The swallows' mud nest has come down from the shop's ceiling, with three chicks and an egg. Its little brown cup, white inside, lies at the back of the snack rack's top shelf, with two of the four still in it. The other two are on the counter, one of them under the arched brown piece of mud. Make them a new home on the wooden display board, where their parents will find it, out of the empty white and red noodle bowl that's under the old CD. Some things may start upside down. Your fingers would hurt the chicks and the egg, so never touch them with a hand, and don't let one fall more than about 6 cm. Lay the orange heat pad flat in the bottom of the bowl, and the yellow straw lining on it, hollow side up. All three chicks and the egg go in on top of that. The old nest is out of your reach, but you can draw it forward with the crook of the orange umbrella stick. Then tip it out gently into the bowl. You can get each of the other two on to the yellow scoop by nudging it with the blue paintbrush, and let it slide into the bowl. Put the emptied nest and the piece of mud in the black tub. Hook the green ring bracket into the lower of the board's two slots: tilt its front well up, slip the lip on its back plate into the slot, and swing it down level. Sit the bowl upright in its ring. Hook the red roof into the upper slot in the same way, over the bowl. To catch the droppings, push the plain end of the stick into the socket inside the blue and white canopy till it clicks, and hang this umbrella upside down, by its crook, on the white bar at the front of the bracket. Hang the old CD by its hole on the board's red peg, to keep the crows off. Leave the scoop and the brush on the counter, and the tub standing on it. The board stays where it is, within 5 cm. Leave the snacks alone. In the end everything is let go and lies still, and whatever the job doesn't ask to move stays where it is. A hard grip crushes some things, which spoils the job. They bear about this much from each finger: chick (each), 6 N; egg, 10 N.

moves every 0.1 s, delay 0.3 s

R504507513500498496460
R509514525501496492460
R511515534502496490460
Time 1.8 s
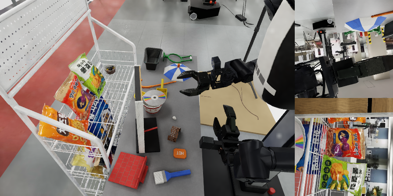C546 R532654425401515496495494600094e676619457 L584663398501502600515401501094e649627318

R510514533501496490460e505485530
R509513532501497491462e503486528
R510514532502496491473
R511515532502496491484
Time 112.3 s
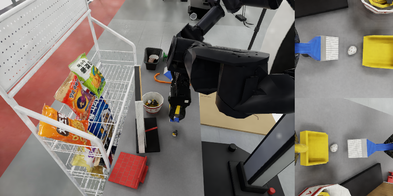C546 R539678428489567427401499515014e609583508 L532667380499600499599501488017e546561319

Le500493504
L498500498
hold
hold
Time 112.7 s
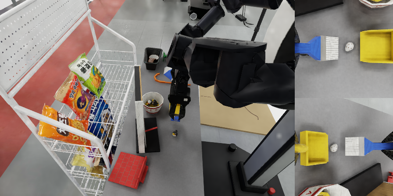C546 R539678428489567427401499515014e609583508 L533667382500600497599500485017e546558322

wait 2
R499503498501500499490 L500503500
R499505496502501499490 L500506501499500499490
R499504494 L500507501
R501504494502500500490 L501507501
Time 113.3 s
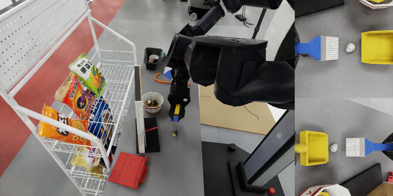C546 R539678429489568427401500515014e609583508 L532667381499600497599500485017e546558323

R501506495503500499490 L500507501
R501505494 L501507502500499499490
R500503496 L502506504
R500502499 L502504506e500499510
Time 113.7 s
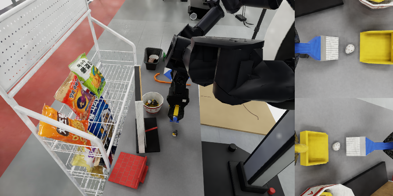C546 R539680427488570430401500517014e608584507 L531670382500600496599500485017e546559324

L502503506e500497509
L499501504
L499500505
L500500506
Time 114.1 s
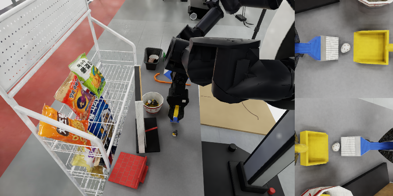C546 R539681426488570430401500516014e607584507 L532672384501600496599498485017e546560327

L502500506
L502500508
L502500507
L502500507
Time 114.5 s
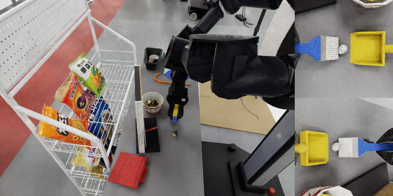C546 R539681426488570430401500516014e607584507 L532672386500600496599499485017e546559329

L502500507
L502500507
L502500507
L502500508
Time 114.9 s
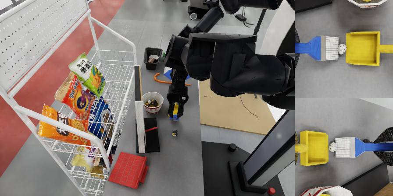C546 R539681426488570430401500516014e607584507 L532672388501600496599499485017e546560331

L502500508
L502500507
L502500507
L502499507
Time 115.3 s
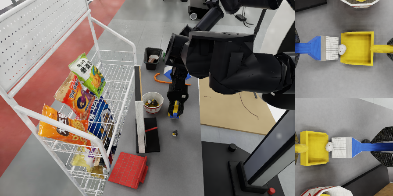C546 R539681426488570430401500516014e607584507 L533671391501600496599499485017e546560333

L502499507
L502499508
L502499507
L502499507
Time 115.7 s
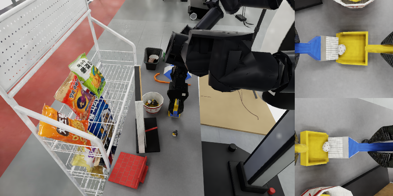C546 R539681426489570430401500516014e607584507 L533671393500600496599499485017e546561336

L502499507
L502499507
L502498507
L502498507
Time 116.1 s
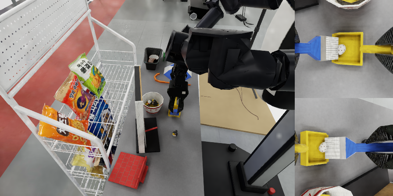C546 R539681426489570430401500516014e607584507 L533671396500600496599499485017e546561338

L503499507
L502500504
L502500502
hold
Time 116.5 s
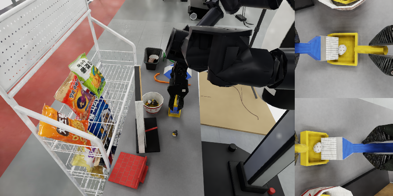C546 R539681426489570430401500516014e607584507 L534670398500600496599499485017e546561340

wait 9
L498493490
L497487481
R500499499497500501490 L493480473
R500498499494500502490 L493478471
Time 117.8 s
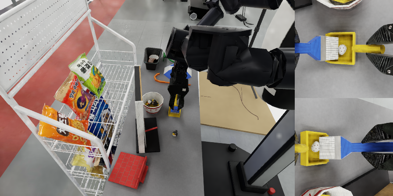C546 R539681426489570430401500516014e607584507 L535670398501600496599498485017e546560338

R500498498491500502490 L493475471
R498498496489500502490 L493473472
R498499498492501501490 L494481481
R498500490496501501490 L494491477
